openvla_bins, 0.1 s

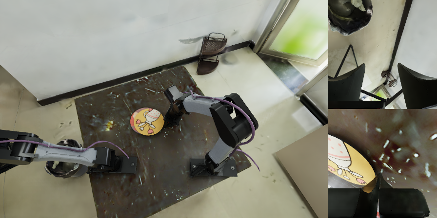R 11 84 903, -29 37 88, 85 52 6, 0. L -727 215 881, -26 -1 97, -39 -91 -11, 65. Camera 838, 0 -52 -86

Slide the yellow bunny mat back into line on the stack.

128 128 128 128 128 128 0 128 128 128 128 128 128 192
